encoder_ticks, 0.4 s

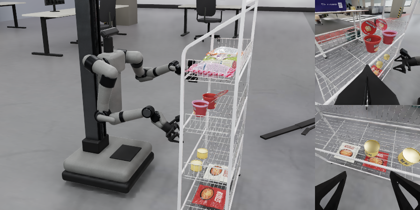R joints 18 10 -7 -127 -7 54 -16, 547 -132 -422, 75 23 -62, 28 -96 -2, 89. L joints 7 50 21 -136 49 33 -34, 550 181 -162, 67 -71 -20, -73 -68 -2, 0. Torso joints 257. Base. Camera 1009 -1840 427, -32 88 -34, 94 34 0
2254,2163,1971,600,1969,2666,1871,89,2131,2615,2287,504,2602,2428,1656,0,257,0,0,2048

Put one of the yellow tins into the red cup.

2133,2078,1973,847,1943,2595,1885,90,2131,2616,2287,504,2605,2431,1657,0,257,0,0,2048
